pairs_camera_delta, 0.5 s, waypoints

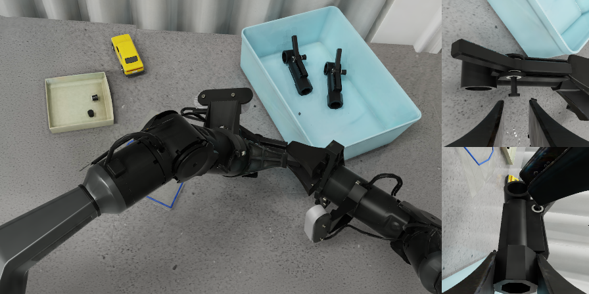R 122 17 687, -71 -52 48, -7 -62 -78, 30. L 45 20 660, 45 11 89, 89 5 -45, 17. Camera 714, 11 -50 -86

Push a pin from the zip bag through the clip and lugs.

R: position x=+0 y=+0 z=+1 rotation rx=-0.1 ry=+0.1 rz=+0.1 grip=-30 | L: position x=-1 y=+2 z=+1 rotation rx=-0.2 ry=-0.2 rz=+0.0 grip=-17
